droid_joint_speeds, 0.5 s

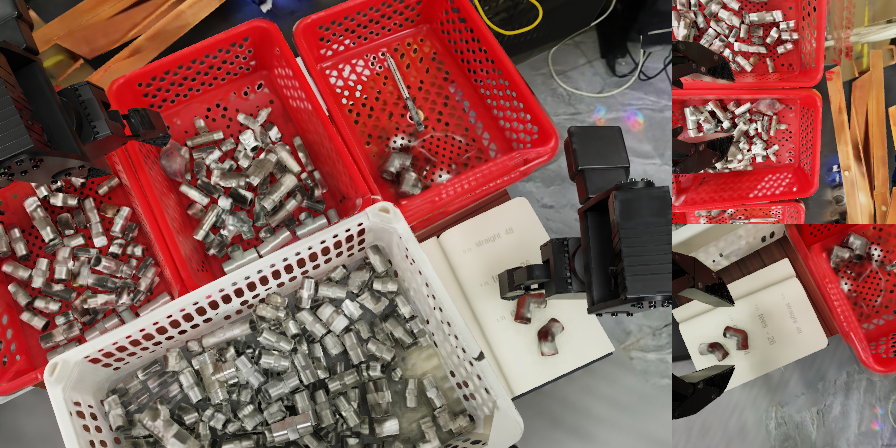R joints -72 -76 93 -134 -148 19 -72, 292 -237 93, 9 -1 -100, -15 -99 0, 45. L joints -60 54 -54 -101 149 34 78, 502 208 185, 31 -12 -94, 25 -95 21, 31. Camera 164 31 806, 33 -5 -94, -16 -99 0

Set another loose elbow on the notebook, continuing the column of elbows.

[-0.14, 0.42, -0.09, 0.45, -0.30, 0.01, -0.13, 0.45, 0.00, 0.00, 0.00, 0.00, 0.00, 0.00, 0.00, 0.61]
